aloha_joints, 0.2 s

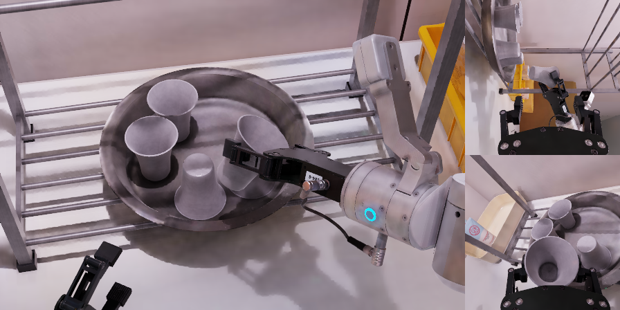R joints 46 35 -48 -100 97 24 -32, 586 -39 196, 76 54 -37, 31 -80 -52, 57. L joints 10 32 6 -120 -124 14 13, 468 126 184, 82 -57 0, 0 0 100, 68. Camera 116 76 782, 62 -12 -78, -18 -98 0
[0.175, 0.565, 0.108, -2.100, -2.163, 0.242, 0.229, 0.99, 0.804, 0.614, -0.845, -1.746, 1.698, 0.421, -0.559, 0.82]

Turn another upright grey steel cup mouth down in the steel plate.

[0.169, 0.550, 0.125, -2.105, -2.142, 0.221, 0.237, 0.84, 0.689, 0.627, -0.792, -1.817, 1.768, 0.310, -0.556, 0.23]
